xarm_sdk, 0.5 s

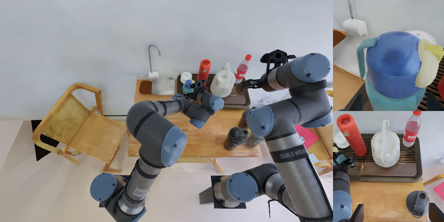R 378 -362 424, 47 0 -88, -1 -100 0, 88. L 583 -116 108, 69 36 -63, 46 -89 0, 88. Camera -85 1 1039, 49 3 -87, 1 -100 -3
right.set_servo_cartesian([377.9, -361.7, 424.0, -179.8, -27.8, -0.7])
right.set_gripper_position(850)
left.set_servo_cartesian([583.2, -115.6, 107.9, -180.0, -50.7, 27.3])
left.set_gripper_position(850)

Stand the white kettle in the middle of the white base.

right.set_servo_cartesian([413.9, -357.4, 406.2, -179.9, -28.9, -1.2])
right.set_gripper_position(487)
left.set_servo_cartesian([503.3, -92.6, 160.5, -179.4, -48.4, 24.0])
